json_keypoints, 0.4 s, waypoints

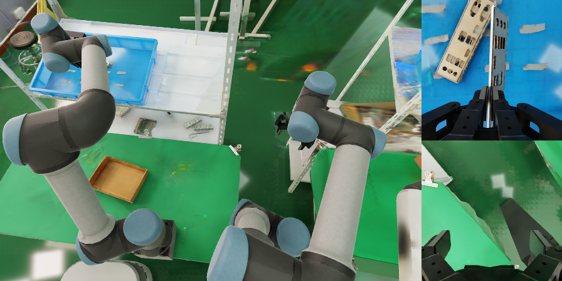R 319 -245 557, -2 -1 -100, -66 -75 3, 85. L 650 625 519, 27 -5 -96, -14 -99 1, 4. Camera -158 37 1311, 51 1 -86, 6 -100 3
{"right": {"points": [321.7, -243.3, 677.1, 353.9, -205.8, 555.8, 284.4, -284.3, 558.4]}, "left": {"points": [617.4, 630.8, 634.6, 648.4, 613.0, 519.4, 651.7, 637.1, 519.2]}}

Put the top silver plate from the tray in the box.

{"right": {"points": [321.7, -243.3, 677.0, 353.8, -205.7, 555.7, 284.3, -284.3, 558.4]}, "left": {"points": [472.6, 590.5, 697.9, 519.0, 581.2, 587.2, 513.4, 600.3, 585.0]}}
